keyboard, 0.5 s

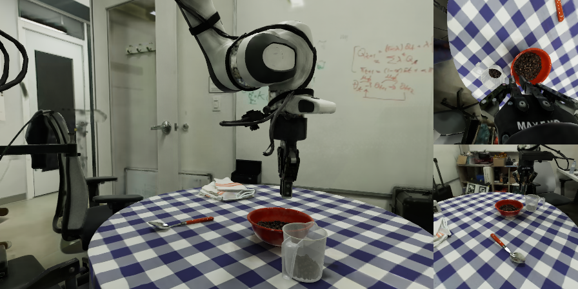R 152 150 561, -1 100 4, 8 -4 100, 19. Camera 294, 0 8 100, 100 0 0

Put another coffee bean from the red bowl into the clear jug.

> a3 f51 w17 e3 x1
